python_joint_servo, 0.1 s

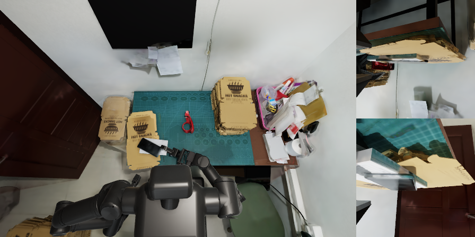R joints 9 -21 30 -103 85 -33 2, 292 77 52, 40 89 -23, 9 22 97, 66. L joints 46 69 -56 -123 130 -46 -63, 100 237 68, 91 -39 -13, 13 -4 99, 40. Camera 65 -36 1237, 36 1 -93, 0 -100 -1
right.servo_j([0.157, -0.367, 0.518, -1.806, 1.475, -0.571, 0.043])
right.gripper.move(0.066)
left.servo_j([0.803, 1.205, -0.984, -2.138, 2.266, -0.808, -1.102])
left.gripper.move(0.040)

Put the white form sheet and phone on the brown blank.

right.servo_j([0.218, -0.445, 0.476, -1.862, 1.448, -0.581, 0.020])
